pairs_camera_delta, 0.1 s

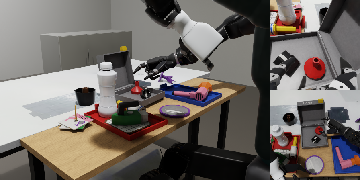R 22 -59 1073, -71 64 -29, -59 -31 74, 74, tips 22 50 204, 19 141 200, 3 69 135, -20 76 137, -43 84 138. L 198 -81 776, 27 52 81, 67 50 -55, 59, tips 5 75 186, 9 154 181, 20 97 133, 42 104 129, 65 111 125. Camera 349, 0 -96 -29

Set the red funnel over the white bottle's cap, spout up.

R: position x=-5 y=+9 z=+5 rotation rx=+0.1 ry=+0.6 rz=+0.2 grip=-39 thumb thumb_x=-1 thumb_y=+13 thumb_z=+1 index index_x=-2 index_y=-19 index_z=+2 little little_x=+0 little_y=+0 little_z=+0 | L: rotation rx=+0.0 ry=-0.2 rz=+0.0 grip=+4 thumb thumb_x=+0 thumb_y=+0 thumb_z=+0 little little_x=+0 little_y=+0 little_z=+0
